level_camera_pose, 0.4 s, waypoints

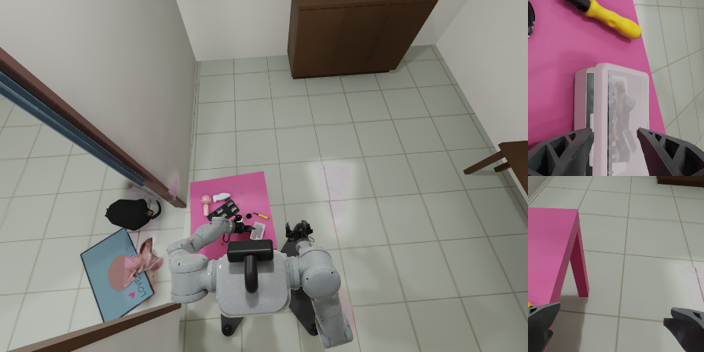R 159 1292 265, -12 59 80, 99 -1 16, 79. L -99 1425 255, 73 68 5, 67 -71 -19, 31. Camera 1475, -2 92 40, 100 2 0
R540823316488559580599499516079 L475856314573568505567429481031

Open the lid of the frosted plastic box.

L476855313574568505567428482030
